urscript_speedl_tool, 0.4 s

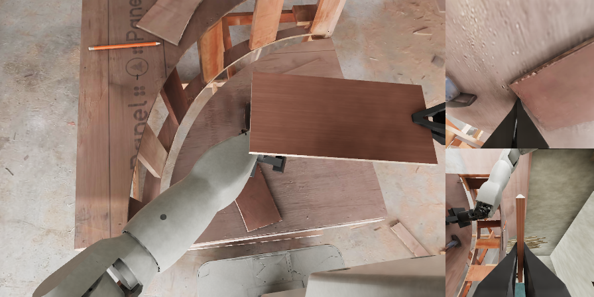R 351 440 231, -100 1 5, -1 -100 0, 8. L 117 839 293, 4 98 19, -24 20 -95, 0. Camera 618, 7 93 36, 100 -7 0

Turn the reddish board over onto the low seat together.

speedl(in_tool([0.000, 0.000, 0.000, 0.00, 0.00, 0.00]), a=5) # right
rq_move(255) # right
speedl(in_tool([0.035, 0.083, -0.012, 0.00, 0.00, 0.00]), a=5) # left
rq_move(255) # left
